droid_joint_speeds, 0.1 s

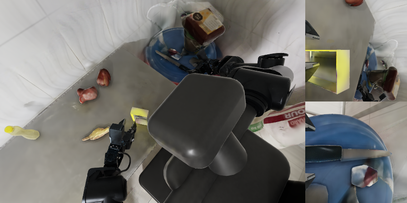R joints 27 -56 9 -69 -54 -3 14, 306 -575 -103, 70 3 -71, 5 -100 1, 70. L joints 15 43 -21 -147 22 49 -19, 296 36 133, 41 -76 -50, -88 -47 0, 39. Camera 94 105 833, 25 -30 -92, -76 -65 0

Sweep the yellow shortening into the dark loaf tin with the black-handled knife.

[-0.53, 0.25, 0.21, 0.54, 0.25, -0.03, 0.19, 0.35, -0.34, -0.23, -0.32, 0.18, -0.11, 0.15, 0.06, 0.65]
